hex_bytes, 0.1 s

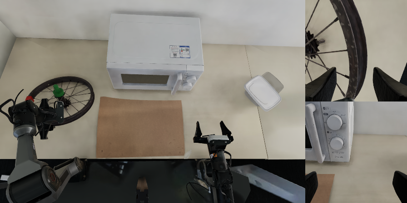R 297 797 165, -2 27 96, 100 -2 2, 99. L -393 823 175, -5 100 5, 12 6 -99, 46. Camera 984, 5 95 32, 100 -6 0

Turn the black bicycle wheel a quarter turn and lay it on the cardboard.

8008008008008008000008017FC84F7B38267F18A0
